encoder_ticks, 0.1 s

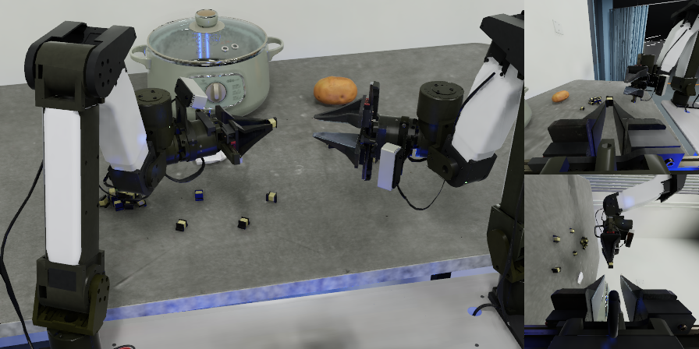R joints 17 90 16 76 -50 -91, 276 -83 161, 40 92 1, -1 -1 100, 27. L joints -26 105 34 71 52 2, 303 1 154, 22 -98 -1, -98 -22 0, 12. Camera -756 208 748, 83 -16 -53, -19 -98 0
2243,3069,2229,2908,1477,1017,27,1754,3248,2433,2856,2635,2074,12

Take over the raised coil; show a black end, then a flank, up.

2243,3069,2229,2908,1477,1017,27,1754,3243,2433,2858,2646,2074,0
